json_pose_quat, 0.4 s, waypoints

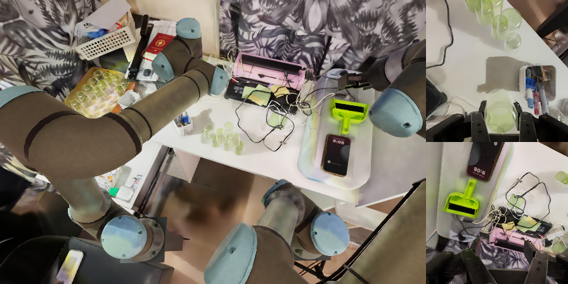R 374 -368 431, 47 -1 -88, -1 100 -2, 67. L 563 100 175, 0 0 -100, -44 90 0, 41. Camera -38 26 937, 44 1 -90, -1 -100 -2
{"right": {"position": [0.374, -0.368, 0.431], "rotation": [0.244, -0.008, 0.970, -0.008], "gripper": 0.067}, "left": {"position": [0.563, 0.100, 0.175], "rotation": [0.001, 0.227, -0.974, 0.000], "gripper": 0.041}}

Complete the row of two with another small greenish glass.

{"left": {"position": [0.469, 0.053, 0.200], "rotation": [-0.001, 0.489, -0.872, -0.002], "gripper": 0.001}}
